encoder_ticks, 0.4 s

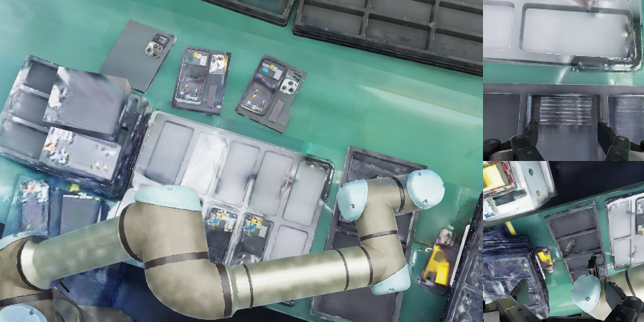R joints 45 -127 110 -94 -71 -42, 374 -327 422, 47 0 -88, -2 100 -1, 88. L joints 45 -33 44 -90 -85 25, 667 -175 40, -7 20 -98, 94 34 0, 70. Camera 295 -78 1383, 22 15 -96, 58 -82 0
2563,609,3296,975,1241,1574,88,2560,1672,2551,1020,1076,2336,70

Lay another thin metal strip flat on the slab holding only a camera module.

2563,609,3296,975,1241,1574,88,2558,1678,2557,1007,1077,2335,70
